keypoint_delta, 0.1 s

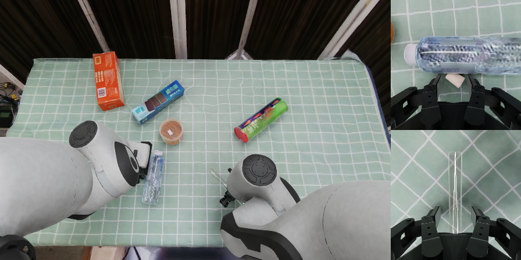R 138 812 107, 0 100 0, -71 0 -70, 48. L -165 812 181, 21 98 -2, -10 0 -100, 41. Camera 835, 2 93 37, 100 -2 0

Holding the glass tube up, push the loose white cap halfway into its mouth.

R500498500504501503497501497 L500500500500500495501500504
